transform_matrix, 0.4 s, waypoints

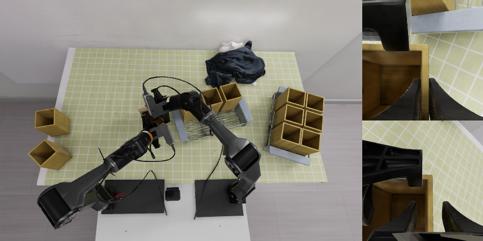R 339 88 223, 17 69 -71, 79 34 51, 30. L 279 61 176, 60 -26 -76, -79 -33 -51, 6. Camera 3 0 982, 35 -5 -94, -4 -100 4
right matrix: -0.590 0.790 0.166 0.339 0.644 0.337 0.687 0.088 0.487 0.512 -0.707 0.223; gripper: 0.030
left matrix: 0.117 -0.791 0.601 0.279 -0.906 -0.333 -0.262 0.061 0.407 -0.514 -0.755 0.176; gripper: 0.006

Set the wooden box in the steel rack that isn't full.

right matrix: -0.584 0.793 0.174 0.341 0.651 0.330 0.683 0.093 0.484 0.512 -0.709 0.218
left gripper: 0.000
